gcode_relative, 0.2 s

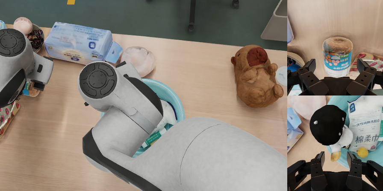R 350 158 152, 13 6 -99, -74 -66 -14, 46. L 389 446 78, 2 26 -97, -100 4 -1, 85. Camera 142 27 1020, 27 5 -96, 18 -98 0

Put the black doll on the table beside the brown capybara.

T1 G91 G1 X1.2 Y0.1 Z-8.9 A0.0 B0.0 C0.0 S46.3
T2 G91 G1 X0.1 Y-2.9 Z18.3 A-0.3 B0.0 C-0.2 S84.9
